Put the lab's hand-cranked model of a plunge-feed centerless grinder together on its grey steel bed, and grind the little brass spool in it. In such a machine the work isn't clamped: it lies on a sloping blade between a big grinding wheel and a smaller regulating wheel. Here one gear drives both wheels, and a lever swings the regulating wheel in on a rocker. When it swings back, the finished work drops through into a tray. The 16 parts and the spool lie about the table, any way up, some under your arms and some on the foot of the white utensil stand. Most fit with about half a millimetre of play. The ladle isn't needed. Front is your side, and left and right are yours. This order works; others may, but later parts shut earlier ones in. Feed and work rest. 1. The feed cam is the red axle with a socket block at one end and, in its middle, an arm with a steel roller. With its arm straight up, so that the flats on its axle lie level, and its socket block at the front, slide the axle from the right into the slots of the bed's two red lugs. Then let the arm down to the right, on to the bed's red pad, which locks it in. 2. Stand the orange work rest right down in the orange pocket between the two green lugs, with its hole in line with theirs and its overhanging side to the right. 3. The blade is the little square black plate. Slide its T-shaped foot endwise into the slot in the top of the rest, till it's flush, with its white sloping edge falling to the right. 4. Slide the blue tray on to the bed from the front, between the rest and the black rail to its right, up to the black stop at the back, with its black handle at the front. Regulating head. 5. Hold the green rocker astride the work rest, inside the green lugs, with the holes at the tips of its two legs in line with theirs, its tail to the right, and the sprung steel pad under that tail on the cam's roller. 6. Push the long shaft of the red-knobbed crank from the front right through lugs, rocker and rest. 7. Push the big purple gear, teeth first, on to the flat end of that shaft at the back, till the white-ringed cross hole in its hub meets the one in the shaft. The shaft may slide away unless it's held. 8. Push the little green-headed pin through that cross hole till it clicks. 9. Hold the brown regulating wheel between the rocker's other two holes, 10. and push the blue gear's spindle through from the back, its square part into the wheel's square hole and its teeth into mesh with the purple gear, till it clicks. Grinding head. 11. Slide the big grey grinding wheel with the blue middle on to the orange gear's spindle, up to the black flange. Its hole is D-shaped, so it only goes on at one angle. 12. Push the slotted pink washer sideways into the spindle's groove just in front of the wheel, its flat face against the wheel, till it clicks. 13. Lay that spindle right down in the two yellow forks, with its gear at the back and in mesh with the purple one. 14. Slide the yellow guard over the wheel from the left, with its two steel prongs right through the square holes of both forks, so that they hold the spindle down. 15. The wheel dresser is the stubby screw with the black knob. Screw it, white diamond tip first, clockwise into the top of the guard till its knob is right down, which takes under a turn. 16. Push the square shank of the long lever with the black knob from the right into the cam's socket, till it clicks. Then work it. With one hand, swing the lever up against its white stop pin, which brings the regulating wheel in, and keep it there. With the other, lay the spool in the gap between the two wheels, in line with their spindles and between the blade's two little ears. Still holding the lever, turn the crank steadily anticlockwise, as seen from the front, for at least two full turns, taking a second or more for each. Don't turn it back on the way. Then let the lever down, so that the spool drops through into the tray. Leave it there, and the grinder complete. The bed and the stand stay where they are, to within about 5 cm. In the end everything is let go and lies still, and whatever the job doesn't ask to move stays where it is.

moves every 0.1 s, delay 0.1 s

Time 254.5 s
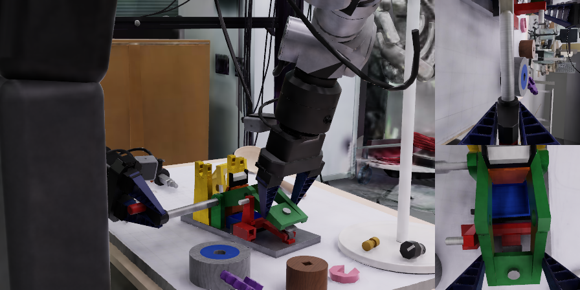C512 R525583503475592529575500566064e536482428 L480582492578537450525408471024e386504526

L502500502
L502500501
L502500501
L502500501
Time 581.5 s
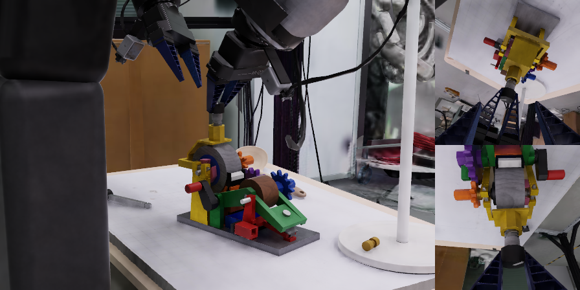C512 R499544530466588534430500429026e526493440 L489533538533584457545526586065e409448596

R500503499
R499503499
R499503499
R500503499
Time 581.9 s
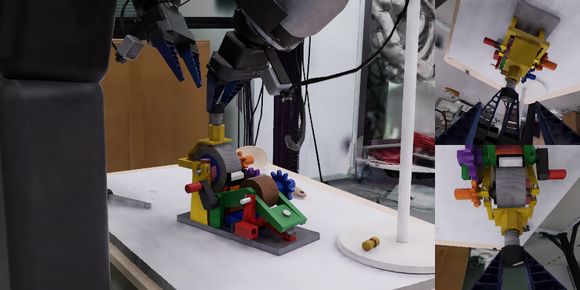C512 R499544531466588534430501429026e526494440 L489533538533584457545526586065e409448596

R500503499
R499503498
R499503498
R499503498
R500503498
R500503498
R499503498
R499503498
R500503498
R500503498
R500503498
R499502498
R499501499
R499501498
R499501498
R499501498
R499501499
hold
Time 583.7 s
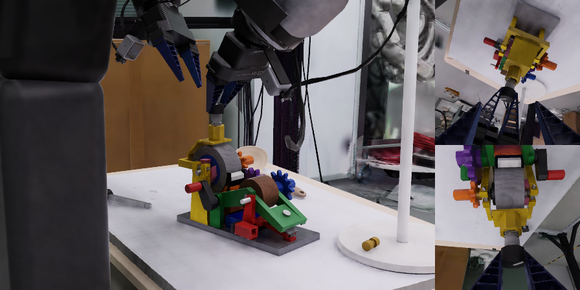C512 R499545530466588534430500429026e526494440 L489533538533584457545526586065e409448596

R499502499
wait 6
R500501500
hold
R500501500
R500502501
R500503500
R500504500
R500502500
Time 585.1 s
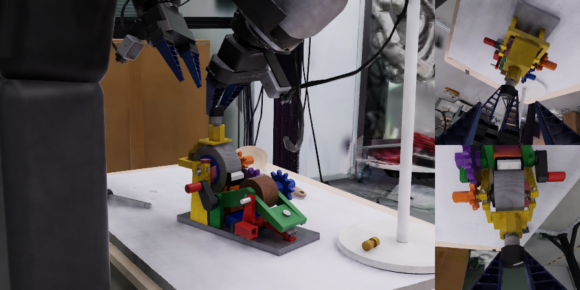C512 R499546530466588534430500429026e526494439 L489533538533584457545526586065e409448596

R500502499
R500501500
R501502500
R501502500
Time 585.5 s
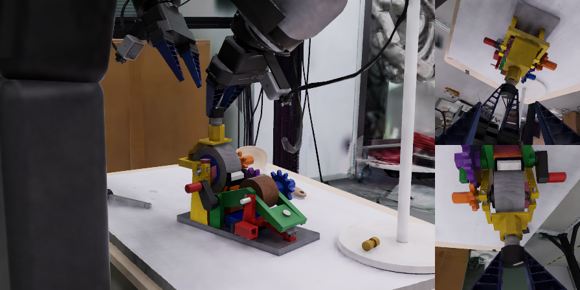C512 R499547530466588534430501429026e525494439 L489533538533584457545526586065e409448596

R501502501
R500502501
R500502501
hold
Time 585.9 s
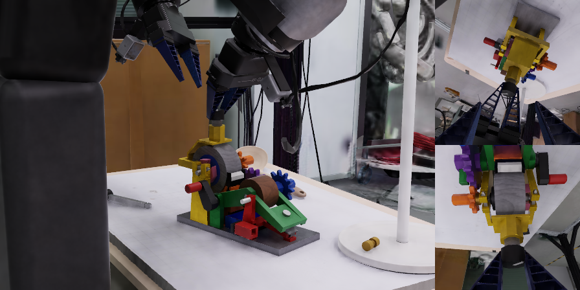C512 R499547530466588534430500429026e525494439 L489533538533584457545526586065e409448596

R500501500
hold
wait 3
R500500500500500500517 L503499497505503501478
R500500500500500500517 L507499494510506503478
